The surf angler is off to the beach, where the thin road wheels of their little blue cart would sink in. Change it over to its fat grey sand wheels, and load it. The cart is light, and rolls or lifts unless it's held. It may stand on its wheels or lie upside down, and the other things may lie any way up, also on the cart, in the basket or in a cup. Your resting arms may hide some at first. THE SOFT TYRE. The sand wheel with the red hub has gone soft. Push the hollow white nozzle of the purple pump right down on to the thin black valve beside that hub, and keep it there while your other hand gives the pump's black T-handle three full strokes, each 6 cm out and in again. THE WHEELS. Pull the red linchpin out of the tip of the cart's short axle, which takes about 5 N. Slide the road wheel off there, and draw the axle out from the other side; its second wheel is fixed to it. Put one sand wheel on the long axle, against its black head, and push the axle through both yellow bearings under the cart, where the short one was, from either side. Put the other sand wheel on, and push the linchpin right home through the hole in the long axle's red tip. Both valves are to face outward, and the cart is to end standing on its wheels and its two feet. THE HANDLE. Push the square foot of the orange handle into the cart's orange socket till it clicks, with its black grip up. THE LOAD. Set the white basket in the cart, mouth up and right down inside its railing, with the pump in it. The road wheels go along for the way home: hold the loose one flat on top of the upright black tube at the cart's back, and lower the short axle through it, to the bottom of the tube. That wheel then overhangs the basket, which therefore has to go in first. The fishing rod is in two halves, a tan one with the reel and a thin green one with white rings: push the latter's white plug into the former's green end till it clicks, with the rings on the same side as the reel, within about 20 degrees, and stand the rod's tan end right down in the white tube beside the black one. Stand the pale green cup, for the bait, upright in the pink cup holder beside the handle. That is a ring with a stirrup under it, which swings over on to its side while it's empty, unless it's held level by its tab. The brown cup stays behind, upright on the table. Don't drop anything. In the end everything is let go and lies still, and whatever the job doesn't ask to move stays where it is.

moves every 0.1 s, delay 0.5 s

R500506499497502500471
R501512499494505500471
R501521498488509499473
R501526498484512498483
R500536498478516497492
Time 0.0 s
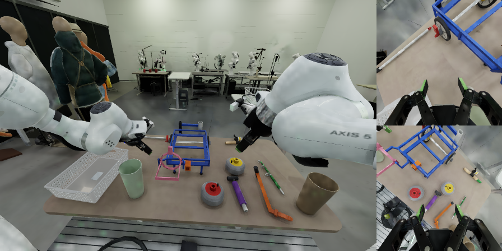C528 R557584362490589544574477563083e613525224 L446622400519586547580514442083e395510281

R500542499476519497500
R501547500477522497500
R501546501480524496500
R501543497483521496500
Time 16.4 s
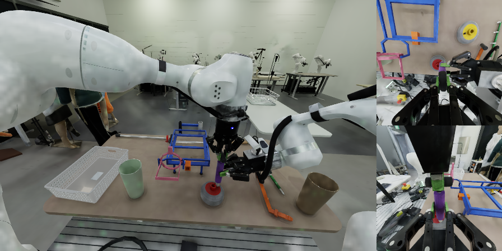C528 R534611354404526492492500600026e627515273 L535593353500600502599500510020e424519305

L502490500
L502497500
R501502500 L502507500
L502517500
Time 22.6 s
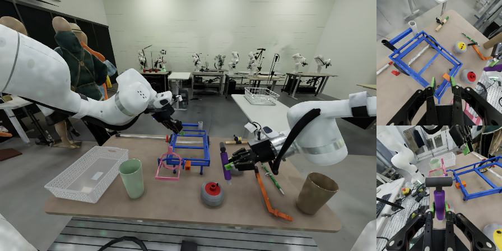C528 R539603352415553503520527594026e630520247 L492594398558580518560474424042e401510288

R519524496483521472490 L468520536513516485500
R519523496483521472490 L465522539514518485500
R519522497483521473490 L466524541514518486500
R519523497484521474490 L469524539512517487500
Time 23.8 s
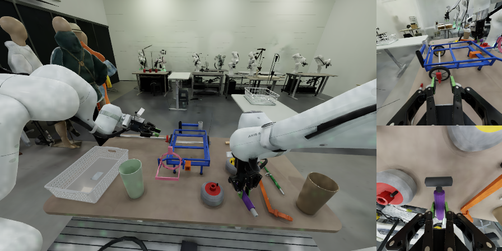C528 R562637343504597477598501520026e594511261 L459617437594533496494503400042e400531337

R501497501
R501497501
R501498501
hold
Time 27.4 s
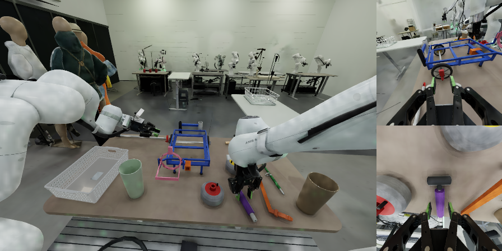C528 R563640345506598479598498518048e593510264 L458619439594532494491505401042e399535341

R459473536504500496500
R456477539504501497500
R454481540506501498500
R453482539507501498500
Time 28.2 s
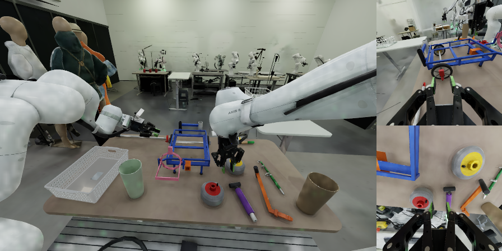C528 R544618364511599488598491518035e591511273 L458619439594532494491505401042e399535341

R452491539514505503500
R452492540515505503500
R453495542515505504500
R453497543515505504500
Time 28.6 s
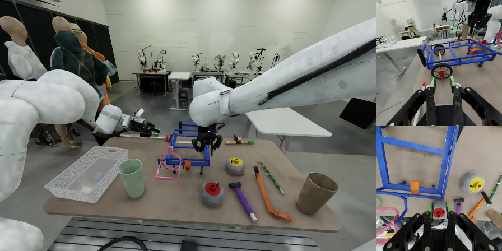C528 R524612380511599502599489513035e587513287 L458619439594532494491505401042e399535341

R458501544513504504500
R462504543511503503500
R469506536508502502500e483525530
R475505531505502502500e485525526
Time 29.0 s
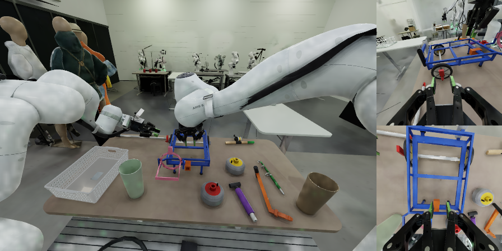C528 R503608397507597522600492503035e581518300 L458619439594532494491505401042e399535341

R484503521502502501500
R489501515
R494499505
R498498502
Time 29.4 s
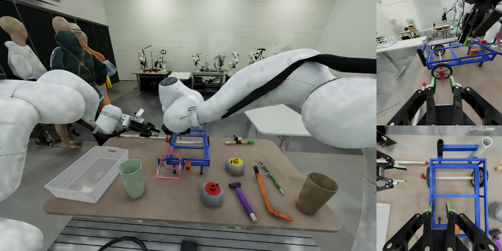C528 R486610414503592539600498497035e572527311 L458619439594532494491505401042e399535341

R501497501
R501497500
R501497500
R501498500
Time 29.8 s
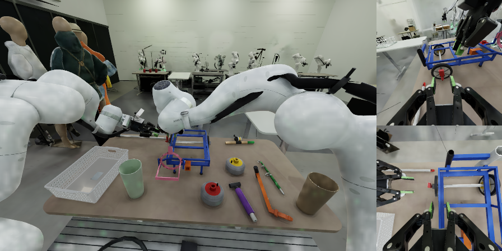C528 R479613422503591542600499495035e567534319 L458619439594532494491505401042e399535341

hold
hold
hold
R500505503
R500512506
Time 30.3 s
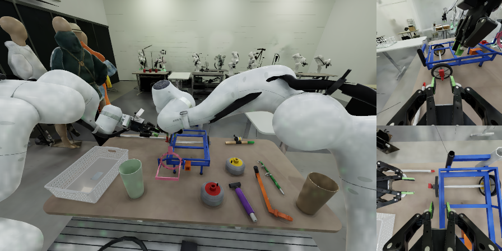C528 R479612423503591542600499495035e567535319 L458619439594532494491505401042e399535341

R499517509
R499518511
R499514509
R499513508502500501500
R499510507
R500509505
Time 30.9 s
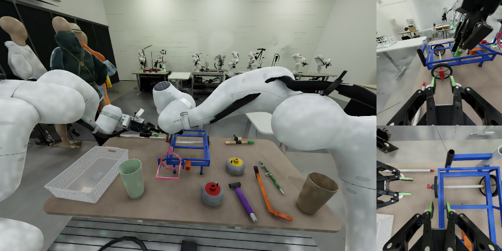C528 R479615424503591541600499495035e567536320 L458619439594532494491505401042e399535341

R499504503500500500465
R498501502500500500465
R499500501500500500467
R499501500500500500477
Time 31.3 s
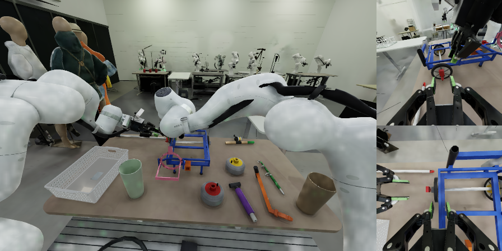C528 R479621427503591542600499495035e566538323 L458619439594532494491505401042e399535341

R499500500500500500486
R499500500500500500492
R499500500500500500492
R499500500500500500492
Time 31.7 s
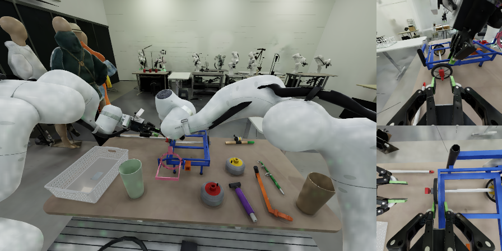C528 R480623428503591542600499495019e566539323 L458619439594532494491505401042e399535341

R499500500
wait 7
R500498500502500500492
R501496499503500501492
R501496498
R502497499
R502498500
R502498501
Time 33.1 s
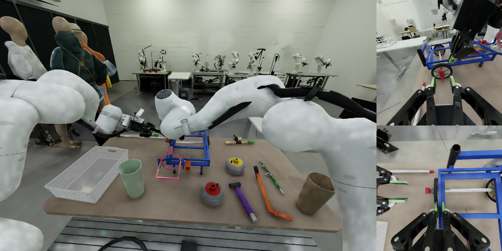C528 R479623428503591542600499495008e566539323 L458619439594532494491505401042e399535341

R502498501
R502498501
R502499500
hold
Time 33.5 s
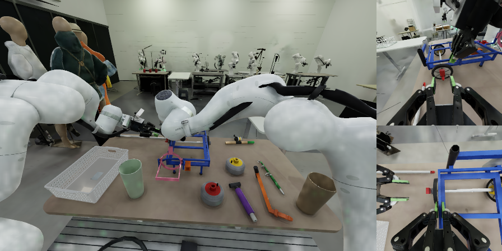C528 R479622427502590544600500495008e566538322 L458619439594532494491505401042e399535341

hold
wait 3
L505503500498499500500
L510506500497498500500
L515509501496498501500
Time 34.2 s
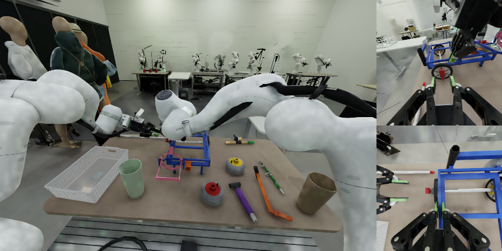C528 R479622427502590544600500495008e566538322 L458619439594532494491505401042e399535341

L516510502496497501500
L516508502
L516508500
L514506500
L511505501
L508504501
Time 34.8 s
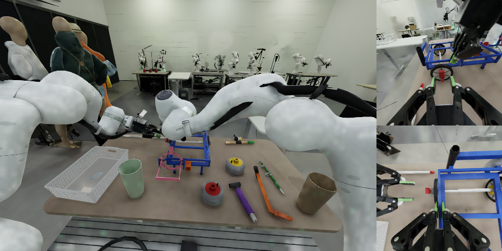C528 R479622427502590544600500495008e566538322 L462621439594533494494501400042e401535341

L508504501
L505503501500500500460
L502501501500500500460
L500500502500500500461
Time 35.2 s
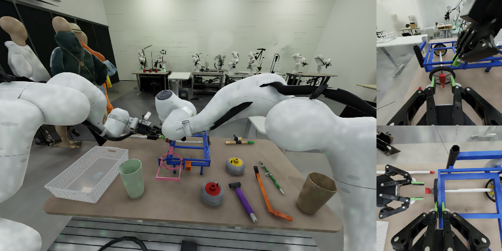C528 R479622427502590544600500495008e566538322 L468624439594533495495499400042e403536341

L500500501500500500470
L500501501500500500480
L500501501500500500480
L500501501500500500480
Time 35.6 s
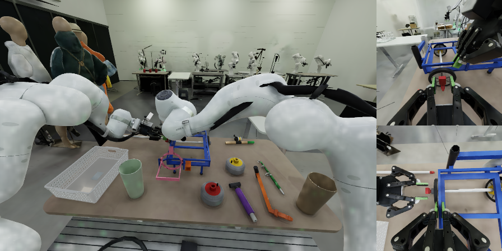C528 R479622427502590544600500495008e566538322 L471625438594533495495499400034e404537342

hold
hold
hold
hold
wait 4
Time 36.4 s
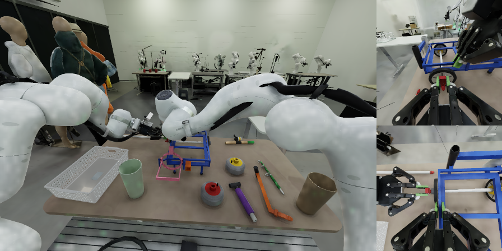C528 R480622427502590544600500495008e566538322 L471625439594533495495499400019e404537342

L500494500
L500489500
L500482500
L500478499
R500503500 L500478498
R500502500 L500483498
L500493497
R500498501 L501497497
L500499497
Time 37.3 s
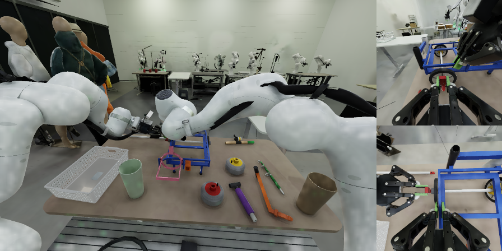C528 R479621428502589545600501495008e566538322 L470621439594534495495499400019e403536341

L500498498
L500498498
hold
hold
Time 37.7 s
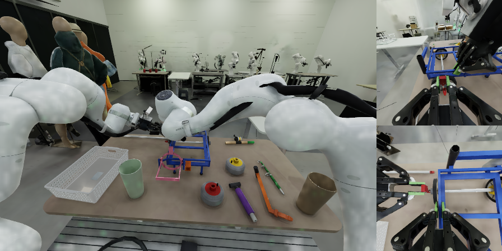C528 R479622427502590544600500495008e566538322 L470616439594533496495500400019e403533339

hold
hold
L492500501
L484500501
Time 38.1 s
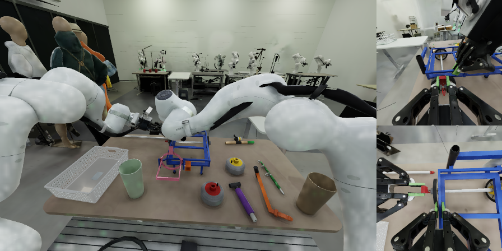C528 R479622427502590544600500495008e566538322 L470616439594533495495499400019e403533339

L478500500495499502490
L479501499491498503490
L482501497481495506490
L482502495471492509490
L484502492468490510490
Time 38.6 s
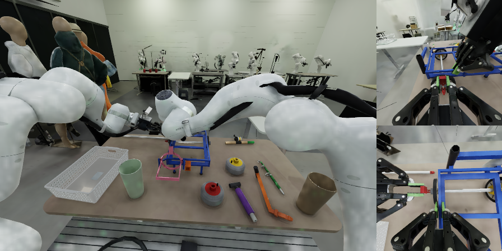C528 R479622427502590544600500495008e566538322 L468616439594533495495499400019e402533338

L486503490467489511490
L487505485467487511490
L487505484468487512490
L488504481469486512490
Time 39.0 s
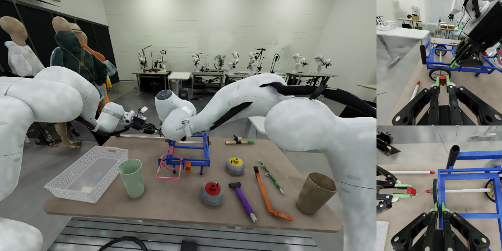C528 R479622427502590544600500495008e566538322 L460617438593537494503477403019e400532338

L489505480469485513490
L489505477470483514490
L489505474471483515490
L490504471472481516490
